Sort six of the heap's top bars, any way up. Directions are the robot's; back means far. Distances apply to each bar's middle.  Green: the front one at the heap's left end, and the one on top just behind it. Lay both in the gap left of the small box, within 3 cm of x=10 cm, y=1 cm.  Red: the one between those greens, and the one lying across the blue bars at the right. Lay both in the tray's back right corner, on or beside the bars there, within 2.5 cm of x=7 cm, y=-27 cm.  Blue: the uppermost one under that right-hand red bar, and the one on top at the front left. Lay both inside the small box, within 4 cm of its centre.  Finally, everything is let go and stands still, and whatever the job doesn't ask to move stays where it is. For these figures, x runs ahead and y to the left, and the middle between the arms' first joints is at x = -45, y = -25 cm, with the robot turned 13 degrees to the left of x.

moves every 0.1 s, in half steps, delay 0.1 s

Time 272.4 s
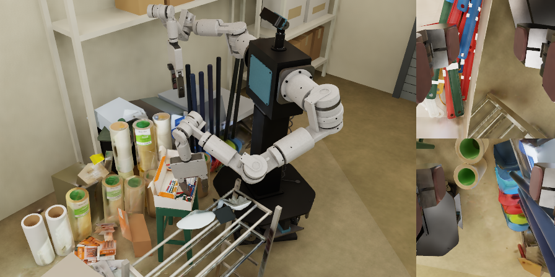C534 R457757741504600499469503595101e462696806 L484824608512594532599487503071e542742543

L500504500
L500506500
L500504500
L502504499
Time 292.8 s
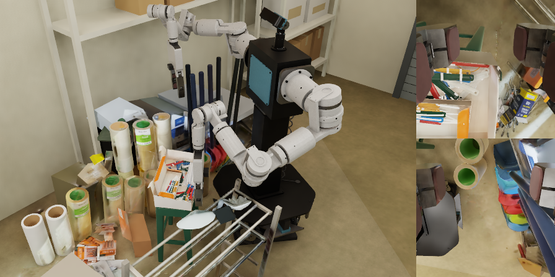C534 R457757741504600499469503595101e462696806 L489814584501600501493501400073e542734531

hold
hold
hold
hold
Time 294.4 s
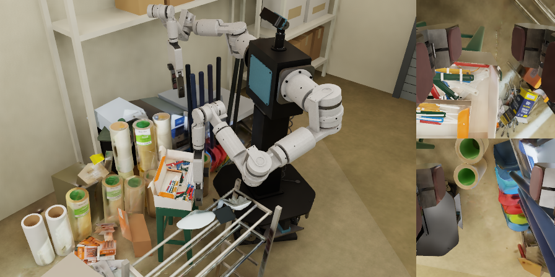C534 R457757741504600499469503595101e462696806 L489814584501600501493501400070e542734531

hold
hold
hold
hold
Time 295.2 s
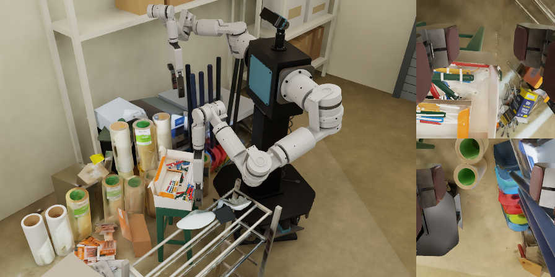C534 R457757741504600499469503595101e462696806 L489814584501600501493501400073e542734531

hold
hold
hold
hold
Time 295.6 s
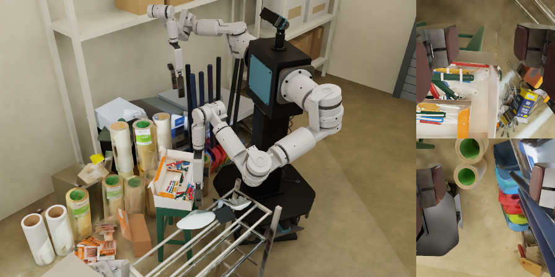C534 R457757741504600499469503595101e462696806 L489814584501600501493501400072e542734531

hold
hold
hold
hold
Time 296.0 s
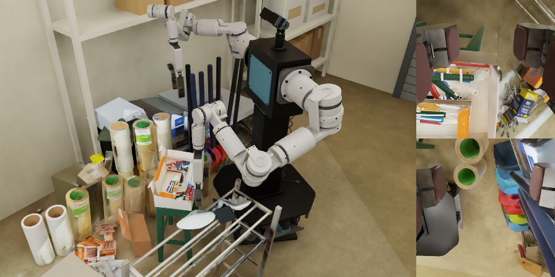C534 R457757741504600499469503595101e462696806 L489814584501600501493501400070e542734531

hold
hold
hold
hold
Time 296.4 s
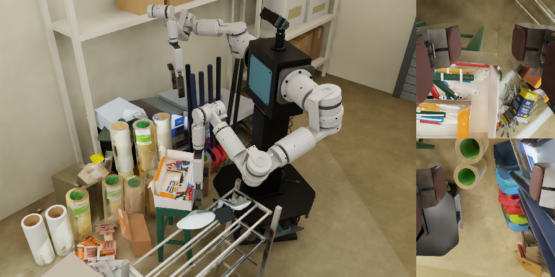C534 R457757741504600499469503595101e462696806 L489814584501600501493501400070e542734531

hold
hold
L480502494506500499500e500494496
L437504483517500499500e499484485
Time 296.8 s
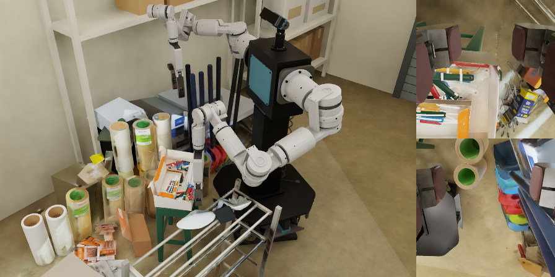C534 R457757741504600499469503595101e462696806 L488814584501600502493502400071e542734531

L426502475520498500500e499480483
L460500481509496500500e498488490
L493500494
hold
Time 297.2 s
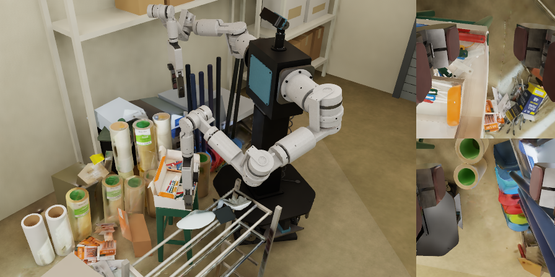C534 R457757741504600499469503595101e462696806 L477815580501599512494512401073e542731529

hold
hold
hold
hold
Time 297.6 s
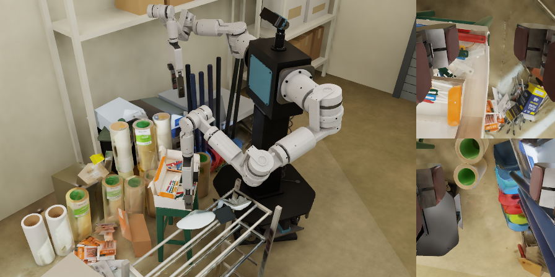C534 R457757741504600499469503595101e462696806 L478815580501599512494512401073e542731529

hold
hold
hold
hold
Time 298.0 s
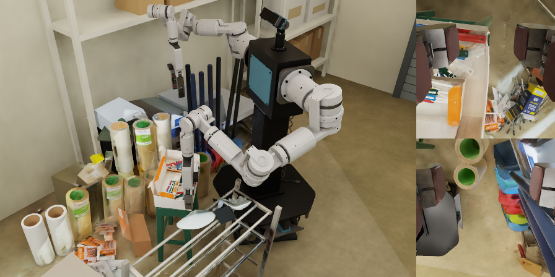C534 R457757741504600499469503595101e462696806 L478815580501599512494512401071e542731529

hold
hold
hold
hold
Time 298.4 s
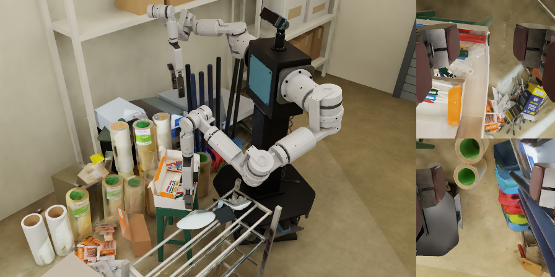C534 R457757741504600499469503595101e462696806 L478814580501599512494512401070e542731529

hold
hold
hold
hold
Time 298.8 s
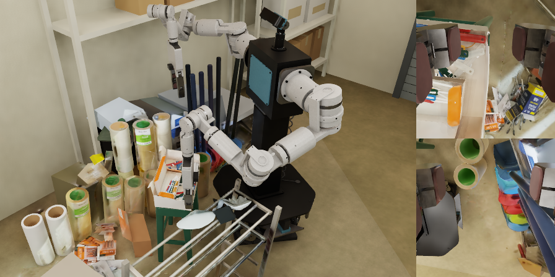C534 R457757741504600499469503595101e462696806 L478814580501599512494512401069e542731529

hold
hold
hold
hold
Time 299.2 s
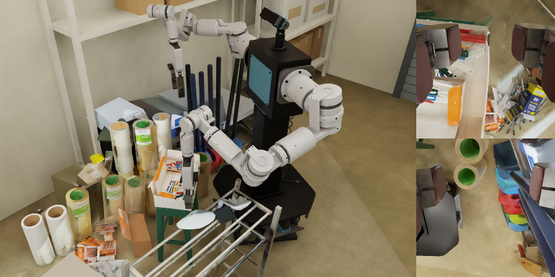C534 R457757741504600499469503595101e462696806 L478814580501599512494512401070e542731529

hold
hold
hold
hold
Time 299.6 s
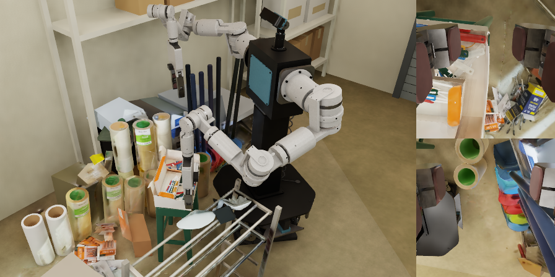C534 R457757741504600499469503595101e462696806 L478814580501599512494512401071e542731529

hold
hold
hold
hold
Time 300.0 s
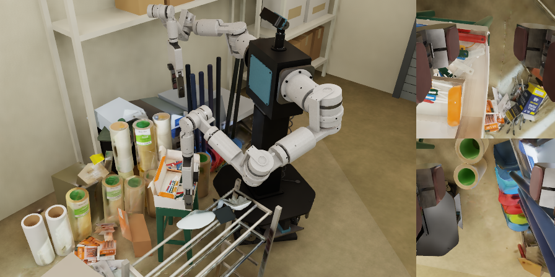C534 R457757741504600499469503595101e462696806 L478814580501599512494512401073e542731529

hold
hold
hold
hold
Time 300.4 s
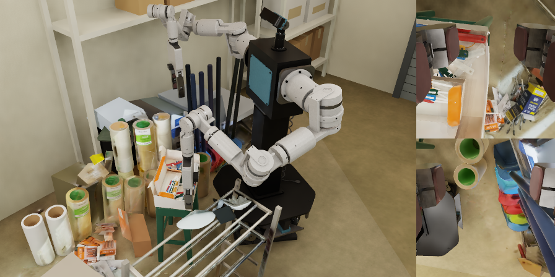C534 R457757741504600499469503595101e462696806 L478814580501599512494512401072e542731529

hold
hold
hold
hold
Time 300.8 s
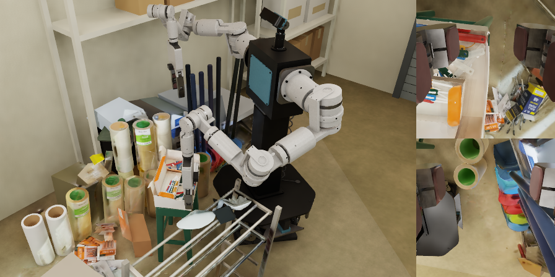C534 R457757741504600499469503595101e462696806 L478814580501599512494512401071e542731529

hold
hold
hold
hold
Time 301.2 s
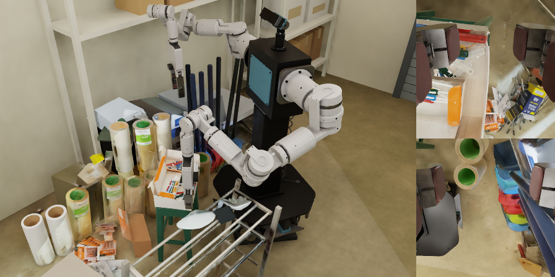C534 R457757741504600499469503595101e462696806 L478814580501599512494512401070e542731529

hold
hold
hold
hold
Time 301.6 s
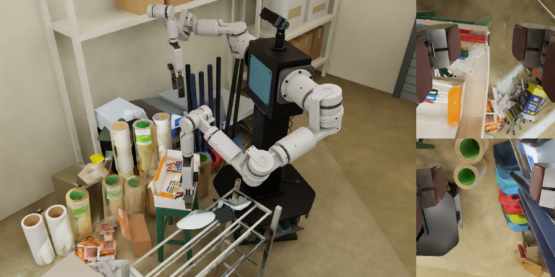C534 R457757741504600499469503595101e462696806 L478814580501599512494512401070e542731529

hold
hold
hold
hold
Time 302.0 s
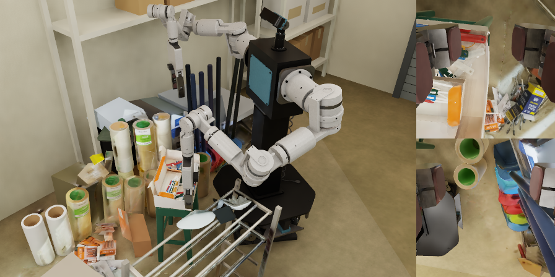C534 R457757741504600499469503595101e462696806 L478814580501599512494512401071e542731529

hold
hold
hold
hold
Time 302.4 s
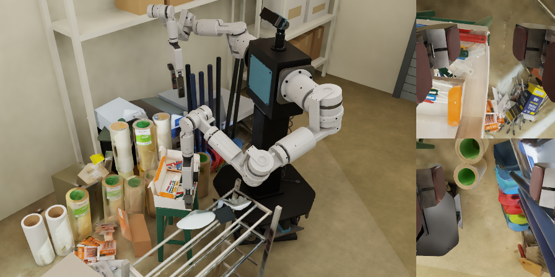C534 R457757741504600499469503595101e462696806 L478814580501599512494512401072e542731529

hold
hold
hold
hold
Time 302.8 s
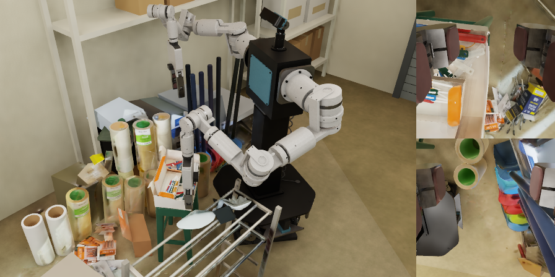C534 R457757741504600499469503595101e462696806 L478814580501599512494512401073e542731529

hold
hold
hold
hold
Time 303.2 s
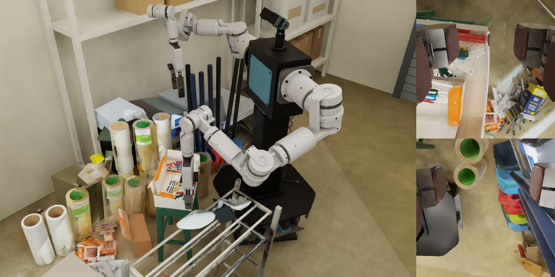C534 R457757741504600499469503595101e462696806 L478814580501599512494512401072e542731529

hold
hold
hold
hold
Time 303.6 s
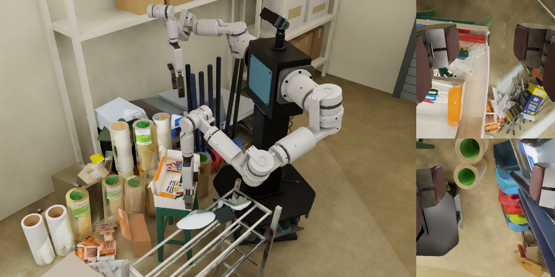C534 R457757741504600499469503595101e462696806 L478814580501599512494512401071e542731529

hold
hold
L504494498500500500460
L506490499500500500460
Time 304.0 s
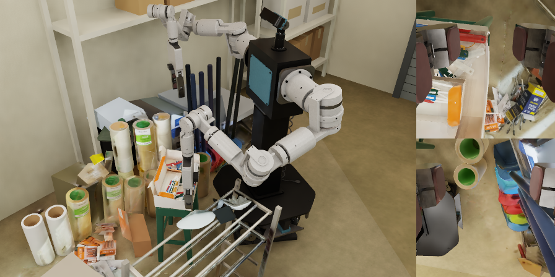C534 R457757741504600499469503595101e462696806 L478814581501599512494512401045e542731529

L504494500500500500491
L502498499500500500480e501510511
Le501510511
hold
